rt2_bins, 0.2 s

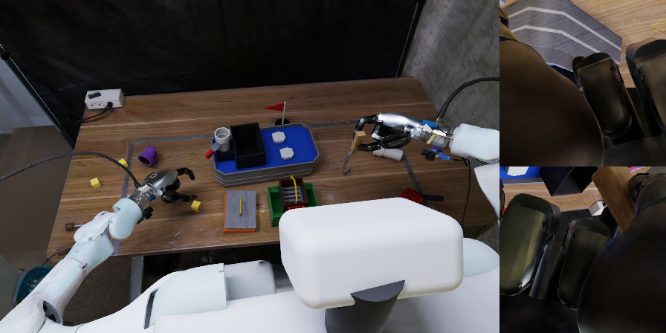R 399 -211 336, -6 91 -40, -100 -5 4, 15, tips 38 -145 240, 38 -168 240, 32 -137 143, 51 -142 133, 63 -144 118. L 463 259 100, 9 -59 -80, 100 8 6, 60, tips -48 132 237, -49 202 237, -17 148 143, 1 155 132, 19 160 122. Camera -149 142 1039, 58 -7 -81, -12 -99 0

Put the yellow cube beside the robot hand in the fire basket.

0 128 128 128 128 128 128 255 128 128 128 128 128 128 128 128 128 128 128 128 128 128 128 120 132 117 145 131 105 84 128 128 128 128 128 128 128 128 128 128 128 128 128 128 128
